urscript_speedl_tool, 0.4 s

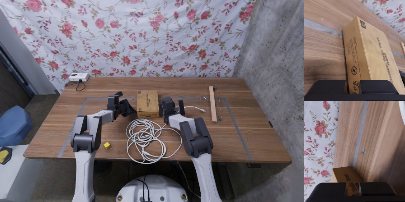R 41 781 726, 2 44 90, 19 88 -44, 0. L -123 801 682, 54 50 68, 76 -64 -13, 0. Camera 837, -1 71 70, 100 2 0

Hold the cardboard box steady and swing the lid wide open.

speedl(in_tool([0.003, 0.000, 0.001, 0.00, 0.00, 0.00]), a=5) # right
rq_move(250) # right
speedl(in_tool([0.007, 0.006, -0.006, 0.00, 0.02, 0.00]), a=5) # left
rq_move(255) # left
